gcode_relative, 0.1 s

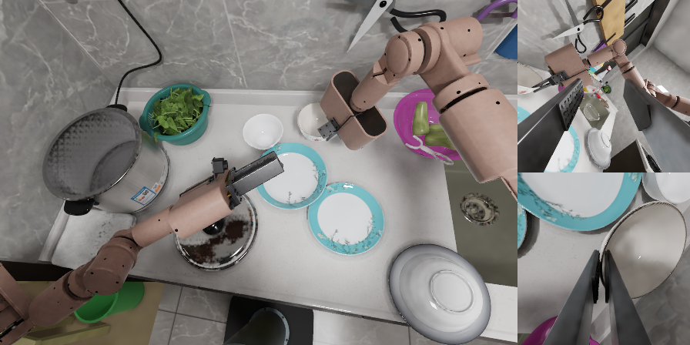R 616 -175 99, 19 19 -96, 77 58 27, 5. L 430 -61 288, 52 -84 18, -62 -22 75, 51. Camera 244 -120 684, 38 19 -91, 15 -98 -14

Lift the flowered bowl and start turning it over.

T1 G91 G1 X-0.5 Y0.0 Z6.1 A0.0 B0.0 C0.0 S0.0
T2 G91 G1 X0.0 Y0.0 Z0.0 A0.0 B0.0 C0.0 S50.3
